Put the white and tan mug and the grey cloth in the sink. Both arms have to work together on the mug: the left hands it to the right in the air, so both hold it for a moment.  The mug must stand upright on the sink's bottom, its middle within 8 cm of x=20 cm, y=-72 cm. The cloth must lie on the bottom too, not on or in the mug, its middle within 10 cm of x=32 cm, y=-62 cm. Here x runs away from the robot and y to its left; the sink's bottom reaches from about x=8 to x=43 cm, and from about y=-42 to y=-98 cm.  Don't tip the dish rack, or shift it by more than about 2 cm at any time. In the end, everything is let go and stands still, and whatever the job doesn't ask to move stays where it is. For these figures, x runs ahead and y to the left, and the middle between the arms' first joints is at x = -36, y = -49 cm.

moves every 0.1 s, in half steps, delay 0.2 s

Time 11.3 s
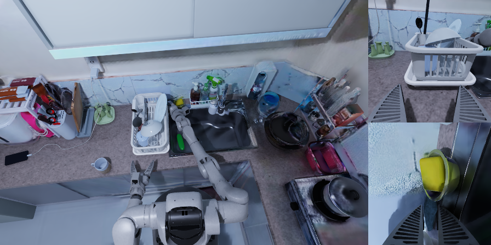C559 R467810481465544583518590460030e524763329 L433795356498534594600498503119e438745192

R499496506e509500506
R498496504e512502506
R511496512
R508496511
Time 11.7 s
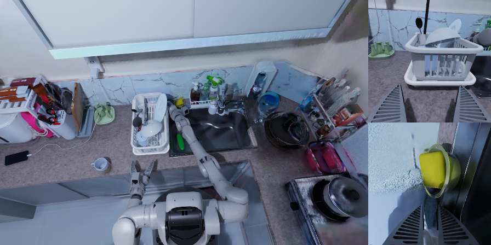C559 R466810481464544582518590460030e525763330 L433795356498534594600498503119e438745192

R503496508
R501496504
R500500500
hold
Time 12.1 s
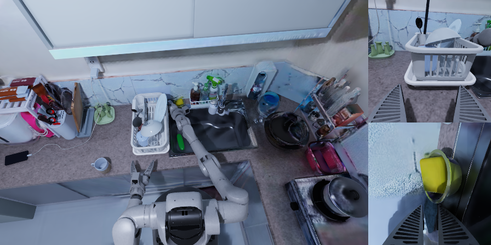C559 R467810483465544583518590460030e525762331 L433795356498534594600498503119e438745192

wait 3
R500498500
R500496503
R500494503
R501490504
R501488504
R499486506
R499486506
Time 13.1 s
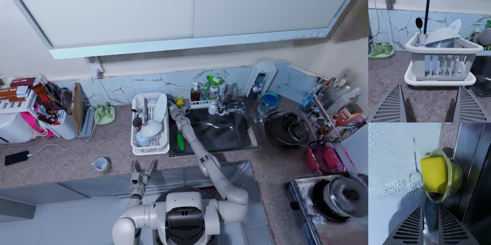C559 R467809483465544583518590460030e525762331 L433795356498534594600498503119e438745192

R500484507
R499482506
R499482506
R499480506e513500508
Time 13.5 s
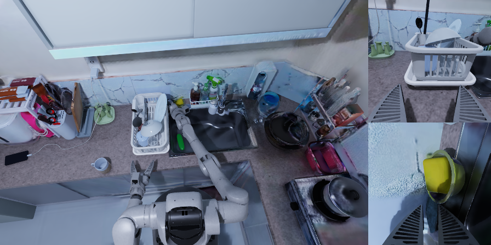C559 R467808483465544583518590460031e526762331 L433795356498534594600498503119e438745192

R500480507e514500510
R508478511
R508486511
R502492506
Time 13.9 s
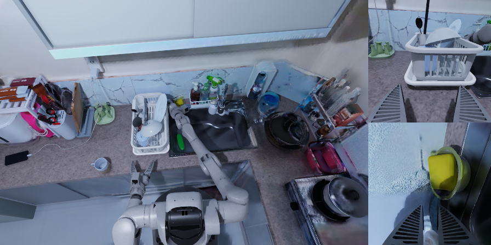C559 R466806483464544583518590460031e527762332 L433795356498534594600498503119e438745192

R499498506
R498498504
R497498507
R500500500
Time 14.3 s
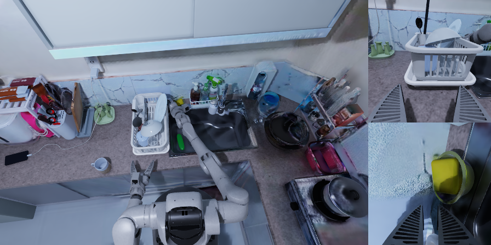C559 R467805484465544583518590460031e527761333 L433795356498534594600498503119e438745192

R500500500
hold
R502506499
hold
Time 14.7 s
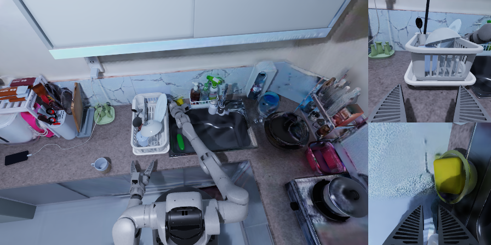C559 R467805485465543583518590461031e526760333 L433795356498534594600498503119e438745192

hold
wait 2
R499502496
R500502493
R500508490497500500505
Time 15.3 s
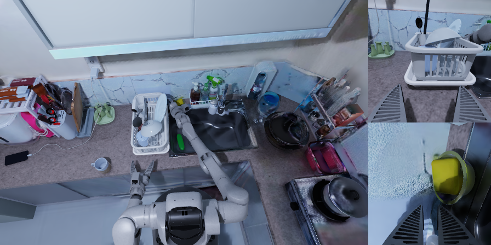C559 R467805485465543583518590461031e527760333 L433795356498534594600498503119e438745192

R501514492497500500505
R501514494499502498506
R501514494
R499512496500500500505
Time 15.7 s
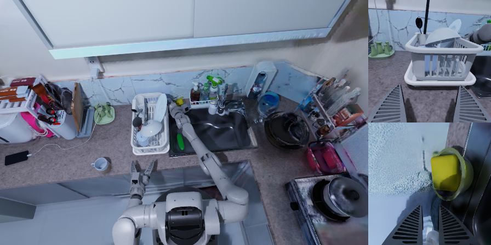C559 R466805483464544582518590460035e527762332 L433795356498534594600498503119e438745192

R499510498
R498508501
R500504503
R498496504
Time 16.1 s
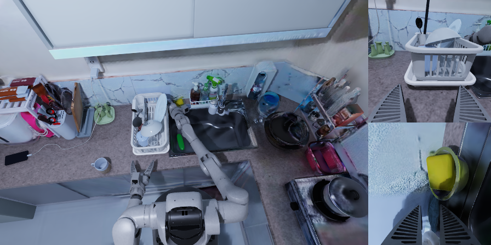C559 R466808483465544583518590460039e527762332 L433795356498534594600498503119e438745192

R497494507
R497496507
R499494506e507496507
R499494506e507498507
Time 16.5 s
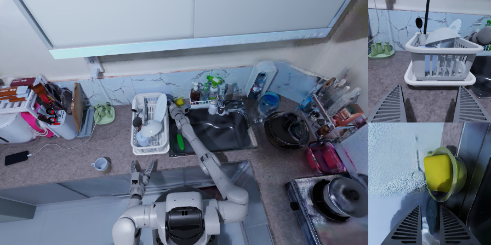C559 R466809483465544582518590460039e526761332 L433795356498534594600498503119e438745192

R511492512
R507494510
R504496509
R501494509
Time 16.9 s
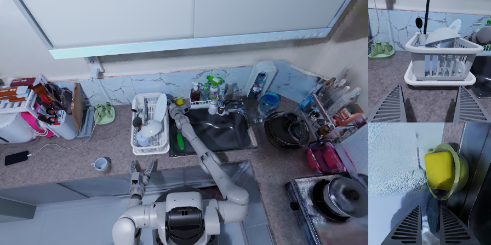C559 R465808483464544582518590459039e527760333 L433795356498534594600498503119e438745192

R500500500
R500500500
R502500499
hold
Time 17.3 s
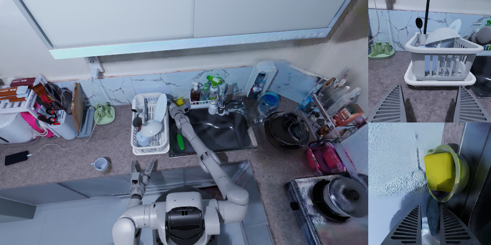C559 R465809484464544582518590459040e526759334 L433795356498534594600498503119e438745192

hold
hold
hold
R503498500
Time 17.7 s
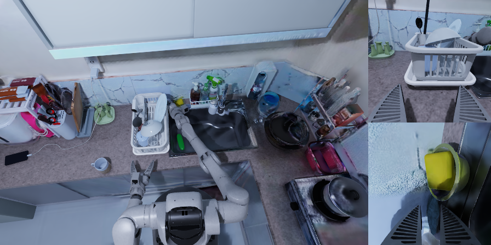C559 R465808484464544582518590460040e527760333 L433795356498534594600498503119e438745192

R502496503
R501494504
R501492504
R498486504
R498486504
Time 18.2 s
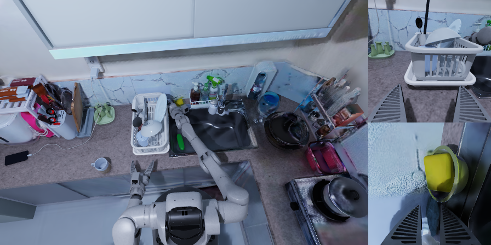C559 R466809484464544582518590460040e527760334 L433795356498534594600498503119e438745192

R497484507
R497482507
R497480507
R497478507
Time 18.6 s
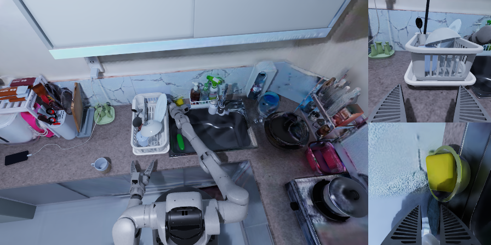C559 R465808484465545582518589459040e526759334 L433795356498534594600498503119e438745192

R499478508
R499476508
R499476508
R499474508
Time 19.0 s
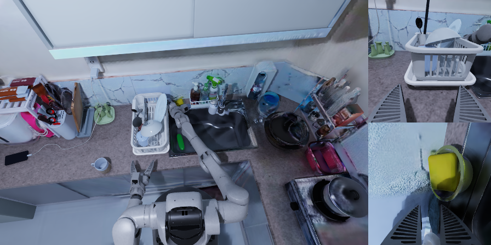C559 R465807484464545582519589459041e526759334 L433795356498534594600498503119e438745192

R499476508e510496507
R500478507e510496507
R504480509
R504486509
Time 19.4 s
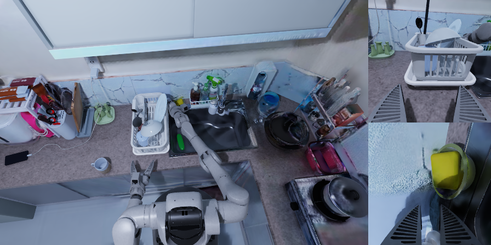C559 R464806484464545582519589459041e527759334 L433795356498534594600498503119e438745192

R500500500500500500500
hold
R502498499
hold
hold
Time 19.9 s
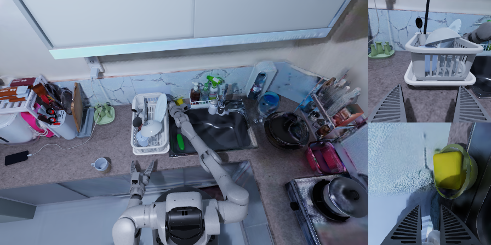C559 R464805484464545582519589459041e528759335 L433795356498534594600498503119e438745192

hold
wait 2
R503502498
R503506493501502502500
R503506493
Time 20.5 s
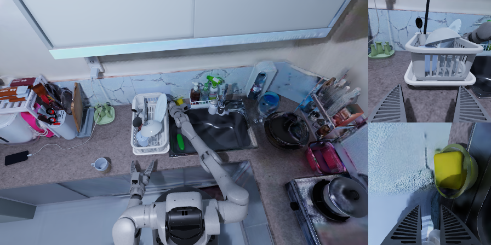C559 R464805484464545582519589459041e528760334 L433795356498534594600498503119e438745192

R503508493501500502494
R501506494503500500494
R502510496
R502510496
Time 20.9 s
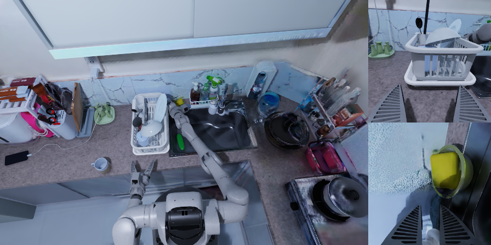C559 R465806483464544582518590460036e529762333 L433795356498534594600498503119e438745192

R500508497500500500506
R499506498500500500506
R497502502
R498500504
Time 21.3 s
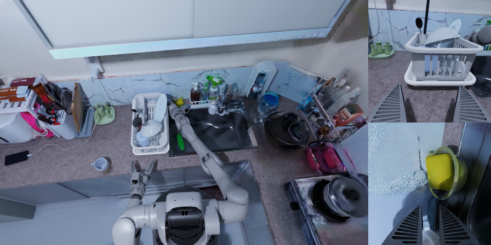C559 R466807482465544583517590460037e529763332 L433795356498534594600498503119e438745192

R493494505
R491492504
R491492504
R491492504
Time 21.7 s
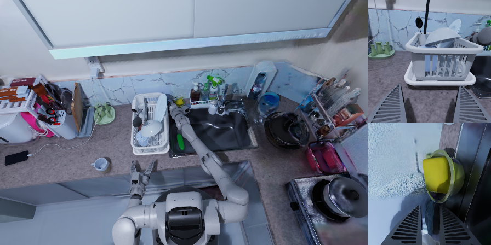C559 R467809483466544583518590460038e529763333 L433795356498534594600498503119e438745192

R490492503
R490492503
R491492504
R491492504
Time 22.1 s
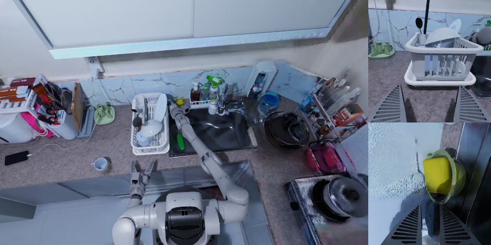C559 R467809484466544583518590460039e528762333 L433795356498534594600498503119e438745192

R491490504
R491490504
R491490504
R491492504
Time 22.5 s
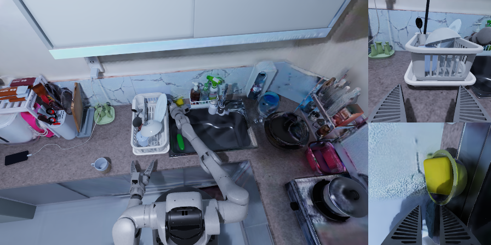C559 R467809484466544583518590460039e528760334 L433795356498534594600498503119e438745192

R490492503
R491490501
R491490501e508500504
R491492501
